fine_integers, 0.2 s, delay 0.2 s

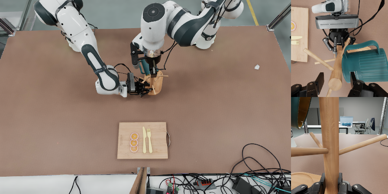R 468 73 149, -10 96 -25, 99 10 0, 26. L 467 67 357, 0 1 -100, -100 -9 0, 56. Camera 869 34 1040, -35 -1 -94, 2 100 -2
46753,7255,14874,-13065,-14542,-10142,2562,46707,6666,35655,-23169,21099,69,5648

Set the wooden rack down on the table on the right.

46515,6006,14714,-13100,-14523,-10088,44,46157,7209,39933,-23194,21093,-12,8923
